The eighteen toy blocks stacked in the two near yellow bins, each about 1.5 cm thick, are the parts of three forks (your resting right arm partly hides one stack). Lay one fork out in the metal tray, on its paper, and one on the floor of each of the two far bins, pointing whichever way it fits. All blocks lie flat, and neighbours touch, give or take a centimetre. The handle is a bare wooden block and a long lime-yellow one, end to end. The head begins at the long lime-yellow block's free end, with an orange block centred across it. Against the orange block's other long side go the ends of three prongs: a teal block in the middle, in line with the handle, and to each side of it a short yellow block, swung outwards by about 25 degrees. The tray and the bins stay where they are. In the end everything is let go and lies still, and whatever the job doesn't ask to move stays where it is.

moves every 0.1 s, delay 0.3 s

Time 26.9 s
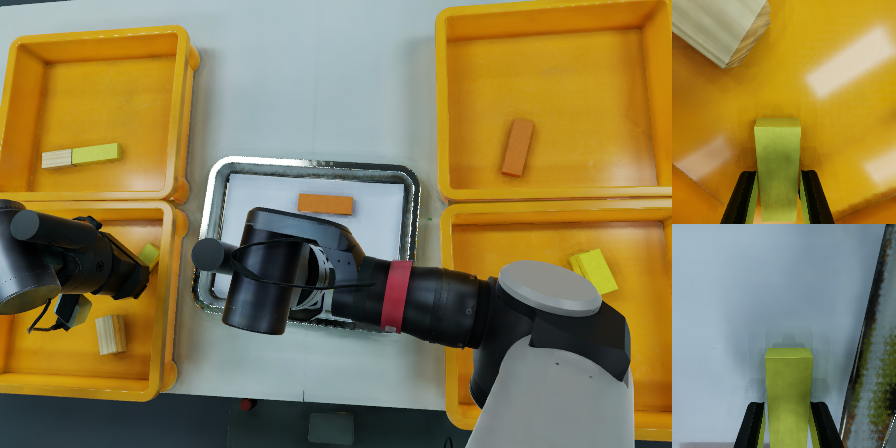C577 R466677259500600500489500401028e528605241 L390677264500600500420500560028e341587228

R500489500 L500492500
R504477503501501500490 L500481500500503500490
R508468507 L501473500500506500490
R523464516501502501490 L507464503501511500490
R538463523 L512458504501513500490
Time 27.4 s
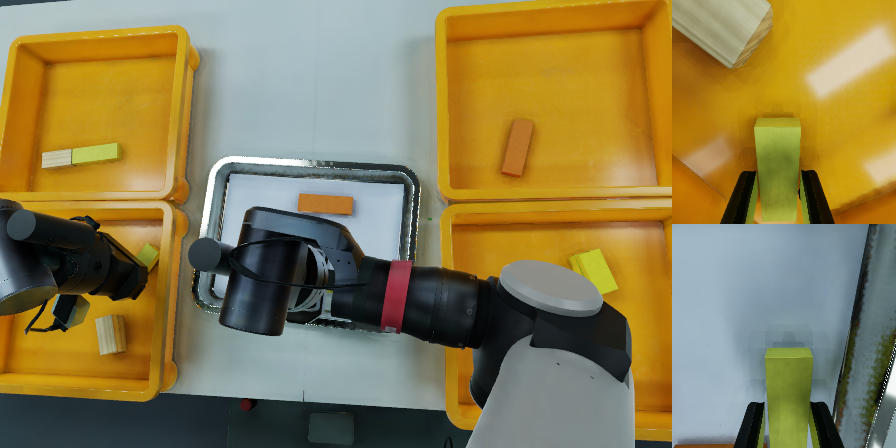C577 R467672258501600499489499401028e530604242 L390674263500600499421500561028e340586229

R553470530501503499490e546466510 L523462507501514500490
R557478532501503499490e548461506 L531469508501514500490e515512521
R562484536502503499490 L546481509501516499490e528524527
R562489534501503500490 L554491510500516499490
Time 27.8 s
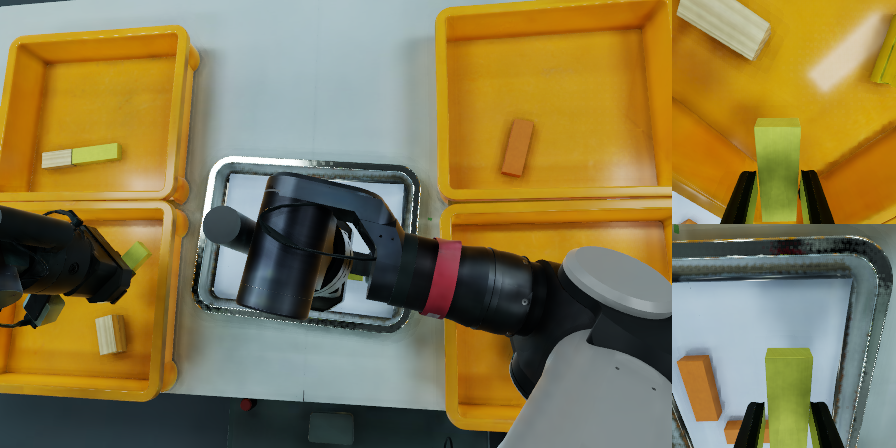C577 R484658266500600499486499401028e544594243 L396658264499600500434500575028e342584236

R564494532500504499490 L559496511500517499490
R564496533501505499490 L560498511501518499490
R564498532501504499490 L560499511501518500490
R565499532500504499490e515484489 L560499510500518500490e553502539
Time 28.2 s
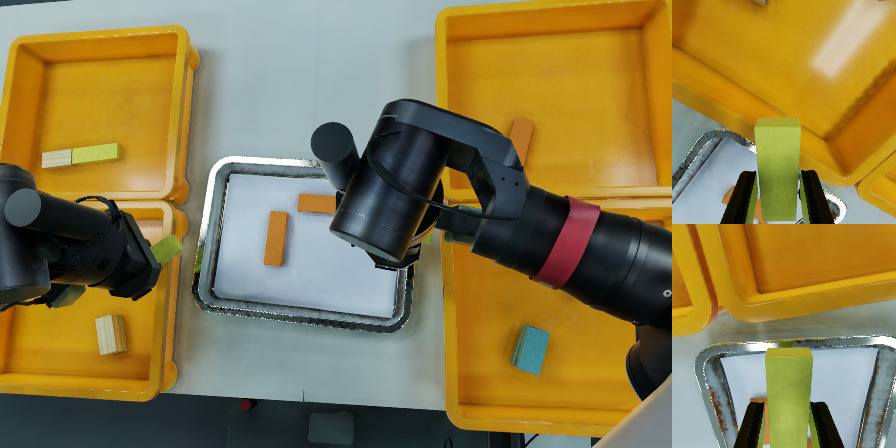C577 R506654278500600499483499401028e558582242 L415654267500600499451501587028e354591246

R564499532500504500490e509490492 L559501511501518500490e552495537
R562499532501504500490 L559503512501518500490
R562505532501504499490 L557510510500518500490
R560511532501504500490 L555516509500517499490
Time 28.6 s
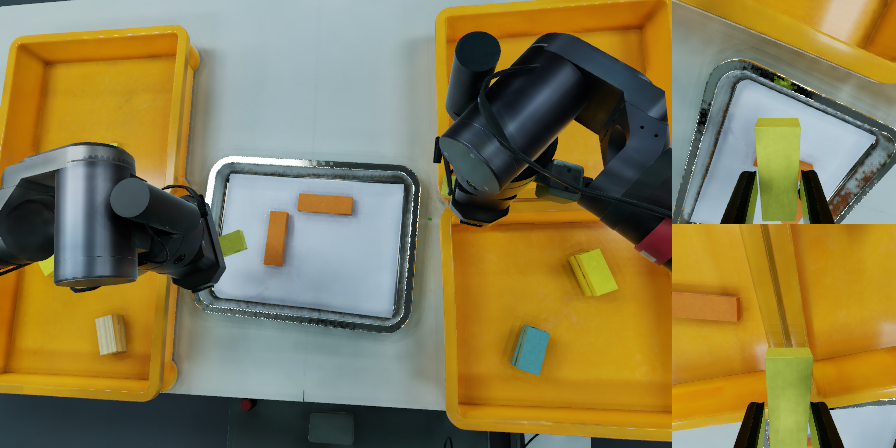C577 R532654290499600499479499402028e564574238 L439655270500600500475500597028e376595259

R546523526500504500490 L542523507501515500490
R534532520500504500490 L531528505501513500490e533497503
R516533511 L516527503500509500490e519498501
R507528506501502500490 L507523502500507500490
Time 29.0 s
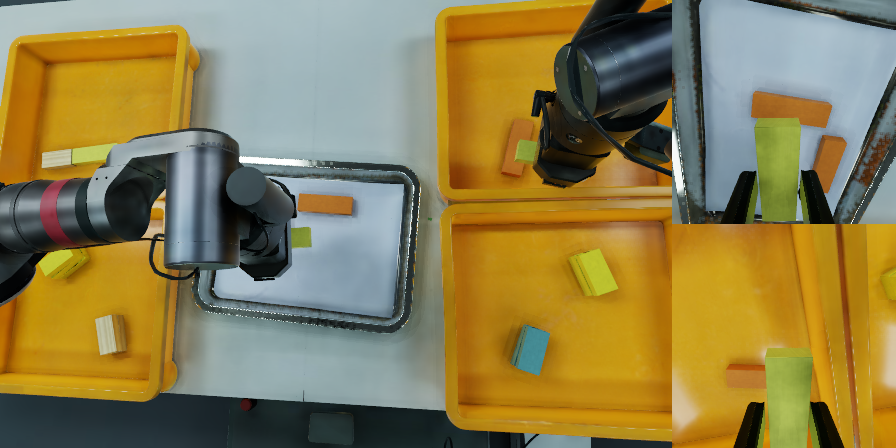C577 R558662302500600500474500403028e562575241 L462663273500600500502500600028e396594265

R500515504 L502513501500504500490
R500503502 L502504499
R500498504
R500498503
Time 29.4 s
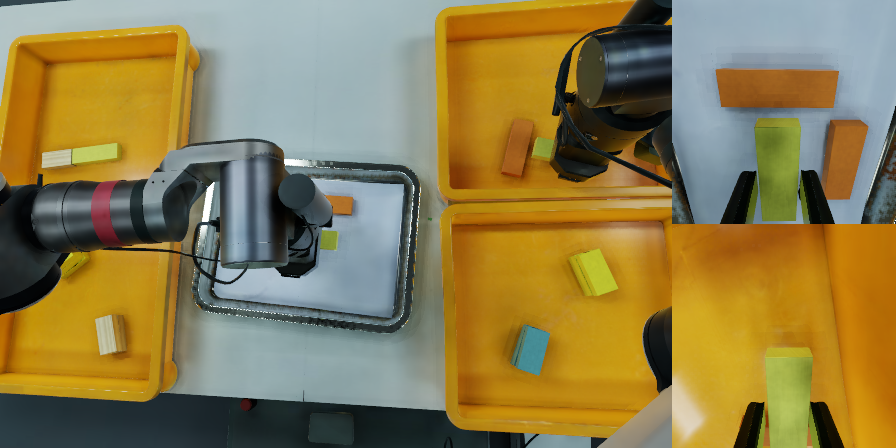C577 R561672303500600500472500404028e557580245 L465670274500600500511500599028e402594264

R500498503
R500498503
R500498502
hold
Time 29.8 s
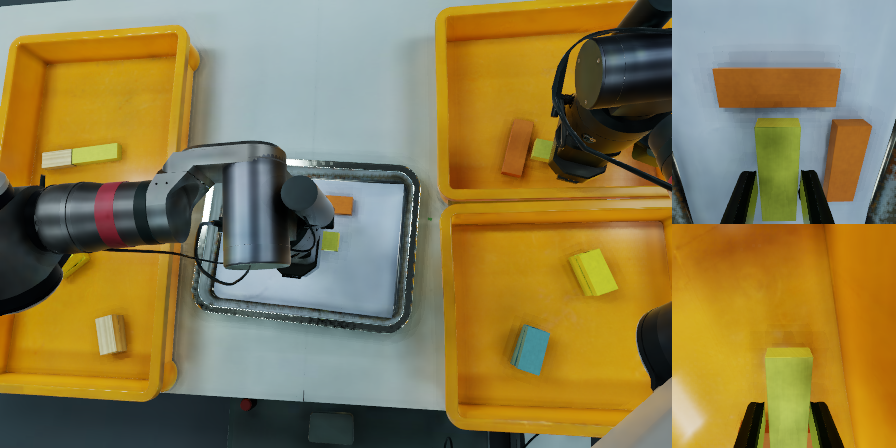C577 R561671304500600500472500404028e557580245 L465670274500600500511500599028e402594264

hold
hold
hold
R502504500 L500503500
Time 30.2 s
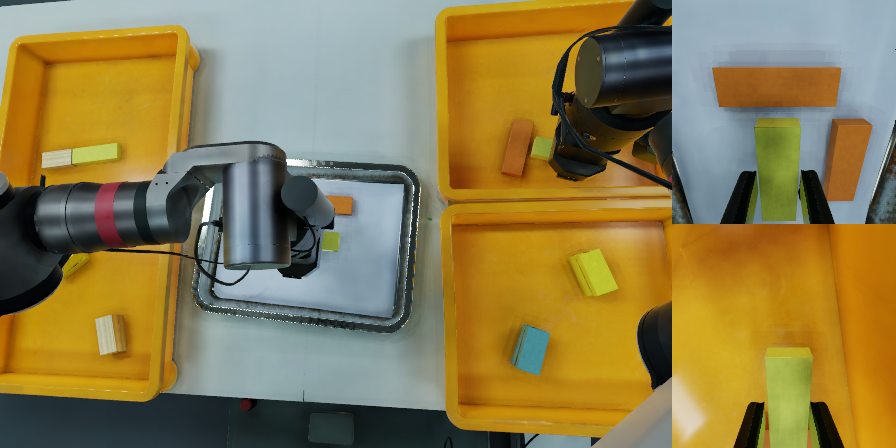C577 R561671304500600500472500404028e557580245 L465670274500600500511500599028e402595264

R504507499 L501507500
R502510499 L501510499
R500512500 L500511499
R498510500 L499509500
R498508501 L498507500
R498505501 L498504500
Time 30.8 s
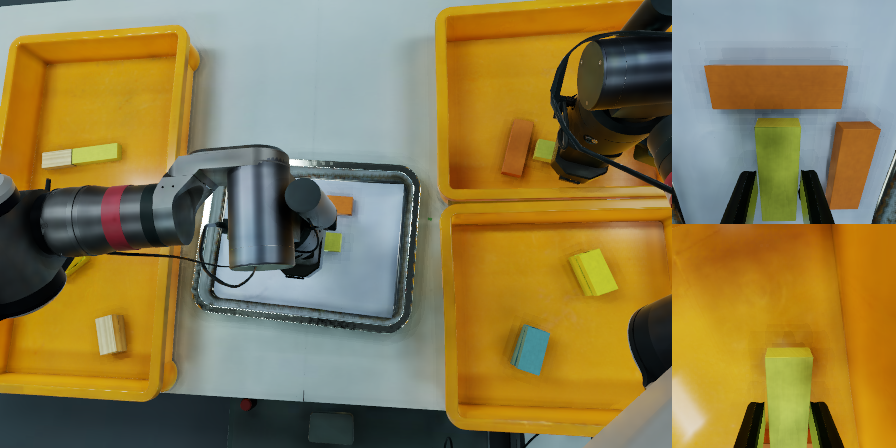C577 R562674304500600500472500404028e555581246 L465674274500600500511500599028e403595263

R497503501 L497503500
R498501501500500500514 L498501501500499500514
R498501500500500500508 L498501501500499501507e499495505
R499501500500500500506 L498500501500500501505e500495505
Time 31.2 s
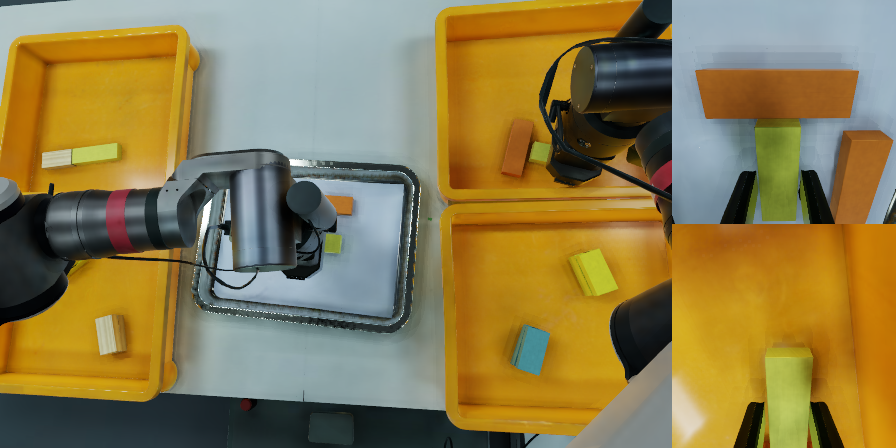C577 R561677304500600500472500404028e554583247 L465676274501600500511500599028e403596263

L498499502
hold
hold
R499495500 L499498501
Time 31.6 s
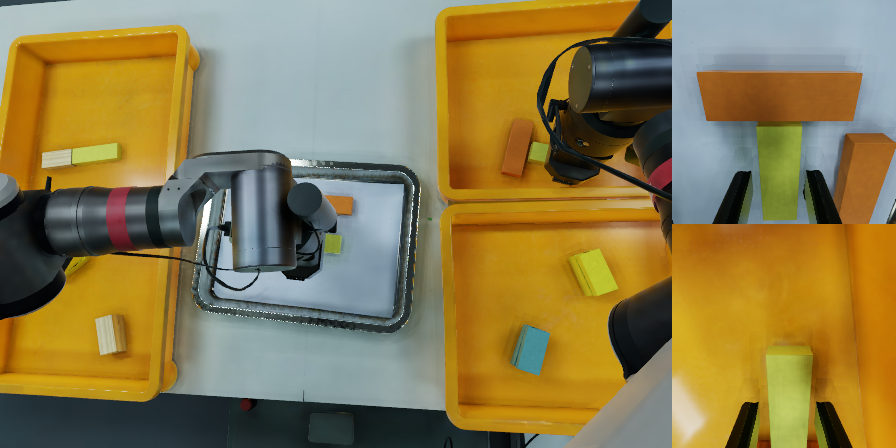C577 R561677304500600500472500404036e554582247 L465676274500600500510500599035e403595264

R500489500 L499496501
R501477497499494500500 L500492501
R500468495499489500500 L500490500
R497462483500481500518 L501488501500500499512
R495460469500475500518 L500487502500500499512
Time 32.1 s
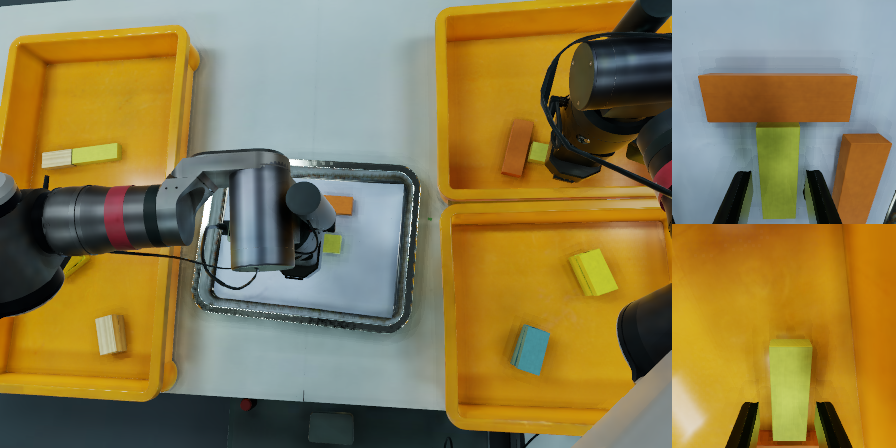C577 R561670304500600500478500402036e559578243 L464674274500600500511500599035e402594264

R493468451499471499511 L499489508500499500507
R490475442500468499500 L498492512
R487486434499467500500 L497494516
R488491433499468500500e516459465 L496496518
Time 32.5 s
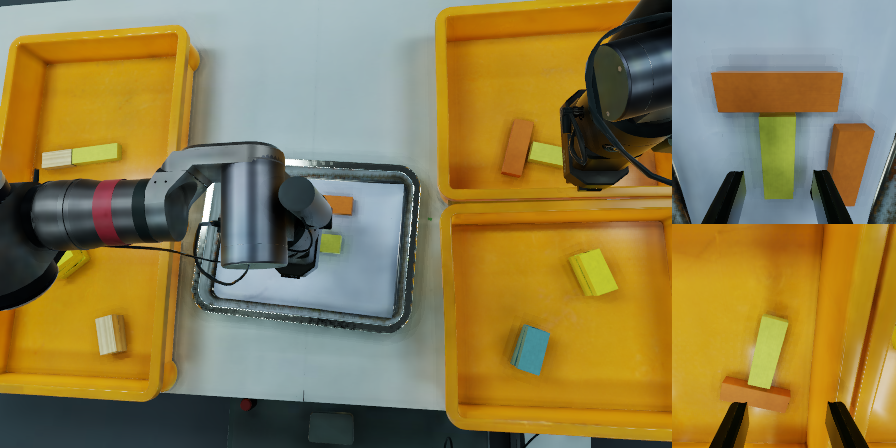C577 R557655291500600501516501401053e569565232 L464670275500600499510500599046e401593266

R487497431498468500500e510459472 L497498520
R488499432499468499500 L497499520
R488502432499468499500 L498499518
R487504431498468500500 L498499516
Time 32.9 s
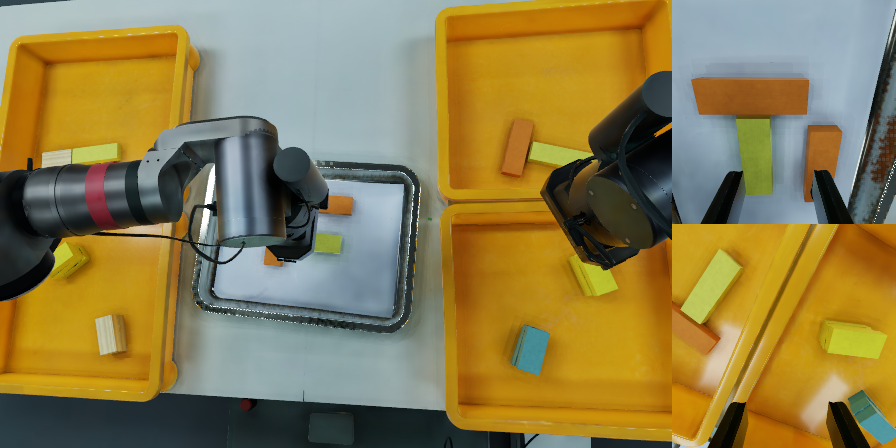C577 R552652268500600501555501416053e575550222 L463669281500600499510501599046e401591267

R488511438497472500500 L499499513
R490516446498476500500 L499499511
R492520465499481500500 L500499506
R494522478498486500500 L501499502
